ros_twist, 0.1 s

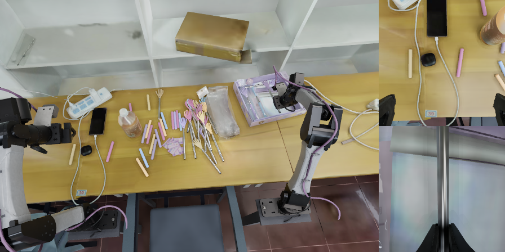R 509 -503 41, 39 4 -92, 17 -99 2, 8. L 274 440 313, 46 0 -89, -1 -100 0, 90. Camera -85 -15 974, 47 -1 -88, -7 -100 -2

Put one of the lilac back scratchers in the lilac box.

right_twist: {linear: {x: -0.006, y: 0.001, z: -0.041}, angular: {x: 0.00, y: 0.00, z: 0.00}}
right_gripper: {position: 0.000}
left_twist: {linear: {x: 0.000, y: 0.000, z: 0.000}, angular: {x: 0.00, y: 0.00, z: 0.00}}
left_gripper: {position: 0.090}
